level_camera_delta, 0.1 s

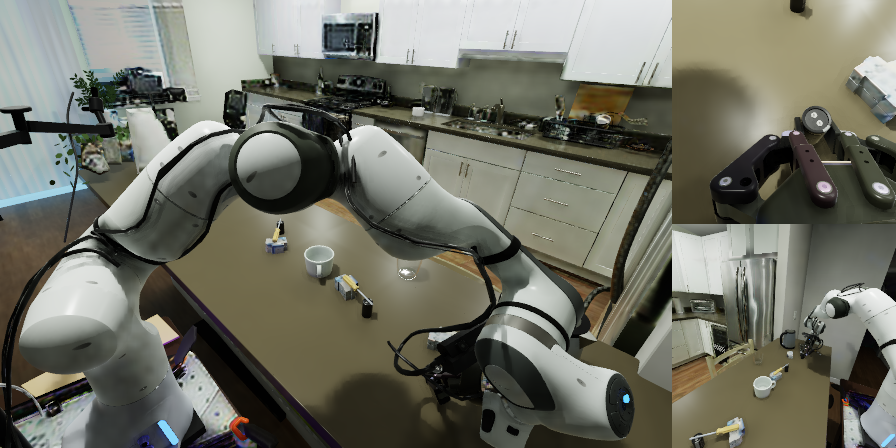R 219 604 437, -36 71 61, 86 -1 51, 29. Camera 628, 1 49 87, 100 -2 0

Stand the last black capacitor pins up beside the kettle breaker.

R498498501499501500522
